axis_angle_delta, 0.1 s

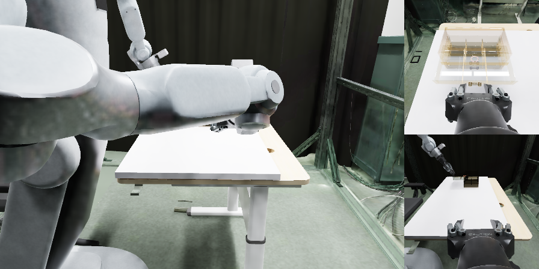R 406 78 168, 0 87 -50, 100 0 0, 72. L 212 718 108, 57 0 -82, -1 -100 0, 49. Camera 329 -678 403, 0 95 -31, 100 1 1

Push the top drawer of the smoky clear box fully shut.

right position: 0.0 0.0 0.0; gripper: 7.2
left position: 3.8 0.0 0.0; rotation: 0.71 -0.62 -0.34 0.4; gripper: 4.9
